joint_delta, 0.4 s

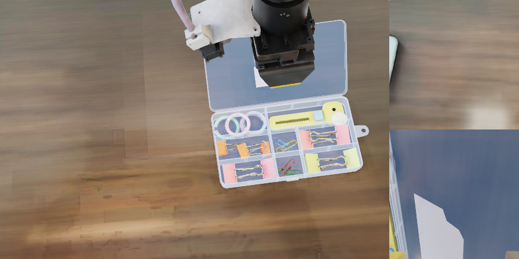R joints 34 128 108 -72 1 -60, 354 -76 68, -4 -2 -100, 100 7 -4, 50. L joints 14 76 97 -84 7 12, 270 354 321, 48 -1 -88, -1 -100 1, 94. Camera 12 17 707, 37 1 -93, -7 -100 -4

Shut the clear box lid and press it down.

R535371420481502543501 L500500500500500500501
